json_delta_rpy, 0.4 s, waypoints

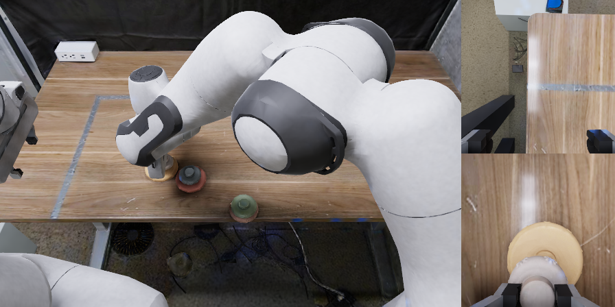R 454 228 65, -1 3 -100, 100 1 -1, 26. L 342 487 224, 0 0 -100, 100 0 0, 77. Camera -98 54 781, 62 -1 -79, -2 -100 0

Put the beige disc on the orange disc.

{"right": {"position": {"x": 7.7, "y": 13.9, "z": -5.4}, "rotation": {"roll": -2.0, "pitch": -0.6, "yaw": -0.5}, "grip": 0.00}, "left": {"grip": 1.00}}
